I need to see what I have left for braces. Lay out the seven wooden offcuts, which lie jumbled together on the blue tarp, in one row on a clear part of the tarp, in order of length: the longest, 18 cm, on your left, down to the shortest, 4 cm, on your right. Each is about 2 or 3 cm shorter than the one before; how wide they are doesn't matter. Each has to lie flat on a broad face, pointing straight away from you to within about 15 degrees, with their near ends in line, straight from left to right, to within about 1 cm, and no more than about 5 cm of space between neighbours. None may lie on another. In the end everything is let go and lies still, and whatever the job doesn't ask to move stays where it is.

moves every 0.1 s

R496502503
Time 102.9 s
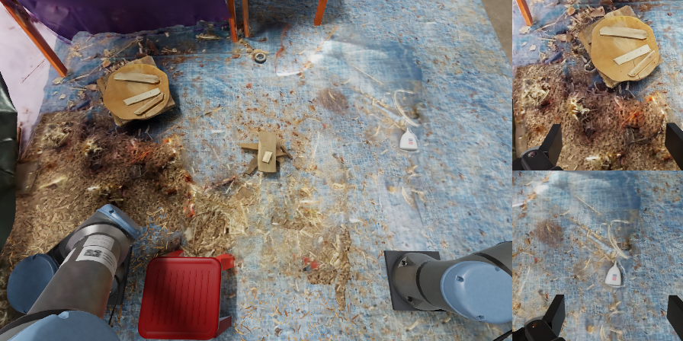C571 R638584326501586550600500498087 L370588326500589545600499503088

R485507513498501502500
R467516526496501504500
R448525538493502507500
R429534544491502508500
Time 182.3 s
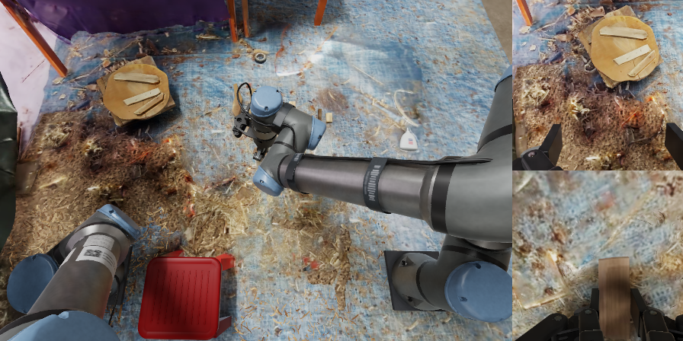C571 R509696334500600500539500592029 L370588326500589545600499503088

hold
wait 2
R502500504500503500490
R510500515500510499490
R521501532500521499490
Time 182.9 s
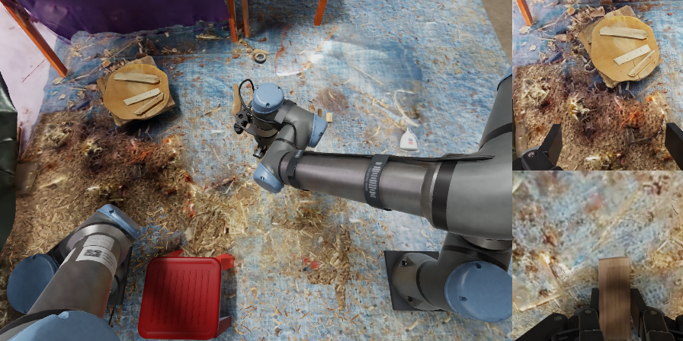C571 R511695338500600500546500589029 L370588326500589545600499503088

R533503547500531499490
R543505557500538500490
R552505562500543499490
R559505563500545499490
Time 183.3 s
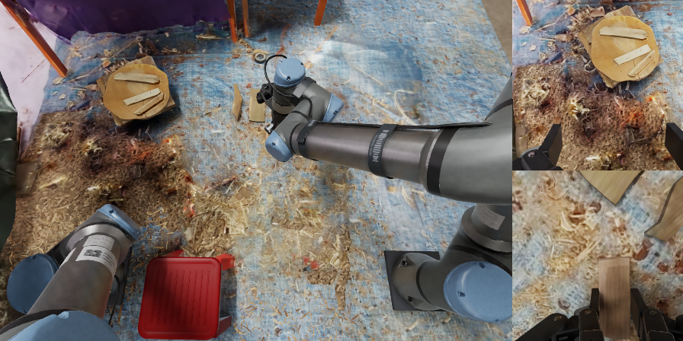C571 R527695358500600500582500558029 L370588326500589545600499503088

R562505560500545499490
R561505554500542499490
R555505546500537499490
R545505534500529499490
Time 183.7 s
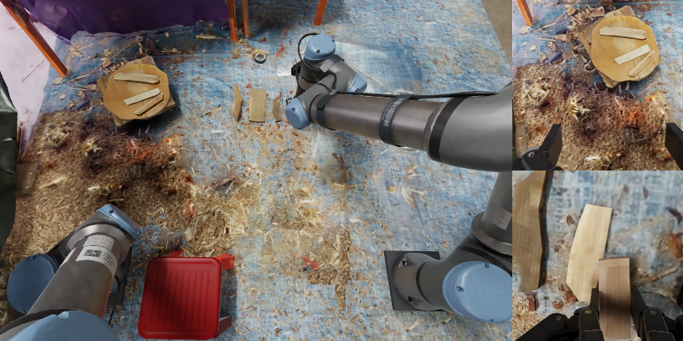C571 R548696378501600500599499510029 L370588326500589545600499503088

R530504521500518500490
R514503509500508500490
R503502502
R500503499
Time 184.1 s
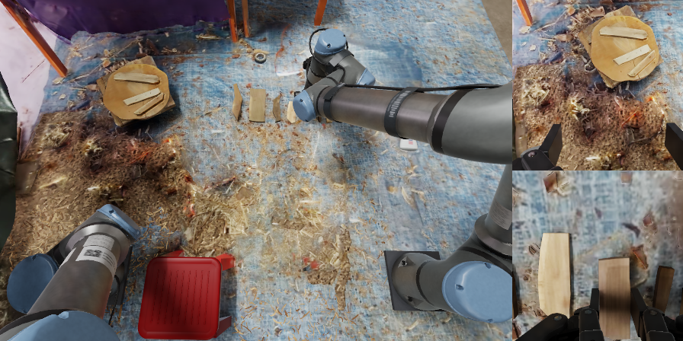C571 R553697381501600500600499499029 L370588326500589545600499503088

R500503499
R500503499
R500502499
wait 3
R500507500
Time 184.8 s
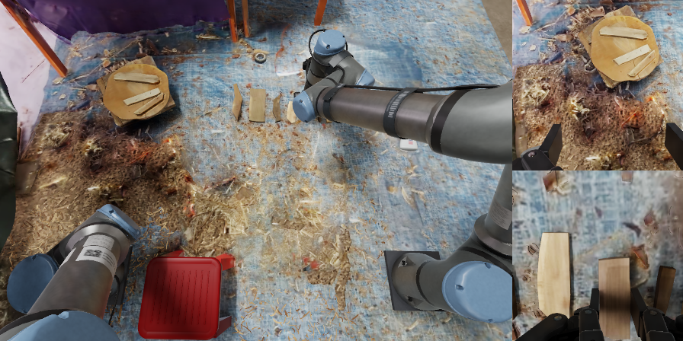C571 R553697381501600500600499499029 L370588326500589545600499503088

R500512500499500500490
R500512500
R500508500
R500506501
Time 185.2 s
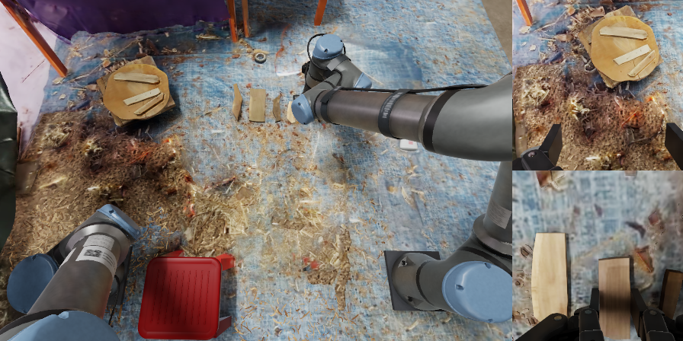C571 R553701381501600499600499499029 L370588326500589545600499503088

R500506501
R500505500
R500502500500500500514
R500501501500500501511
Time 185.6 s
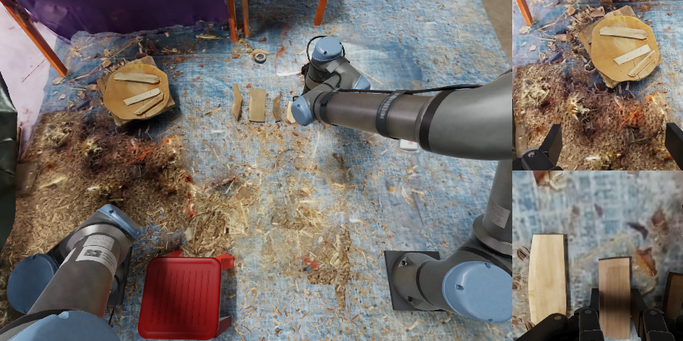C571 R553703381501600499600499499029 L370588326500589545600499503088

R501500500500500500511
R500500500500500500505
R501495500
R500489500
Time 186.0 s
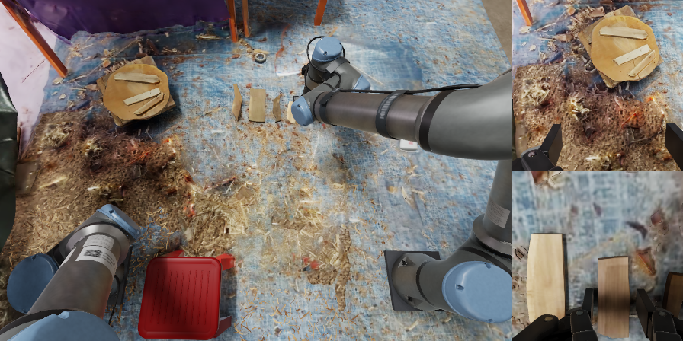C571 R553703381501600499600499499040 L370588326500589545600499503088

R500483501
R499481502
R499486502
R499486502500500501540
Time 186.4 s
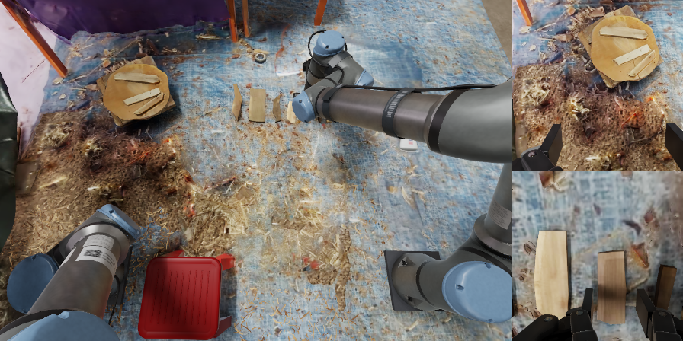C571 R553698381501600498600499499040 L370588326500589545600499503088

R499484501500500501540
R499481502500500501540
R500487501501500500533
R500493502501500500521
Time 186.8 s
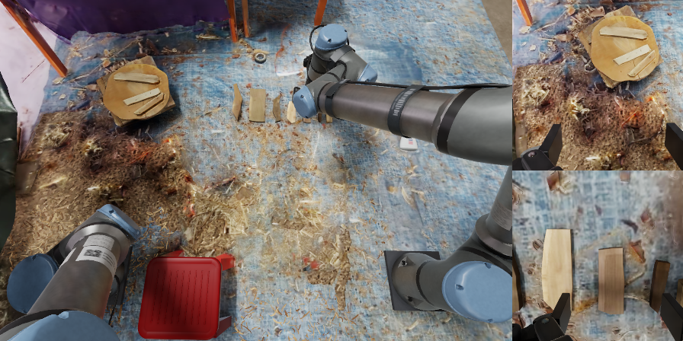C571 R553694381501600498600499499083 L370588326500589545600499503088

R500497501501500500508
R499498501
R499498501
R500498501
R500498501
hold
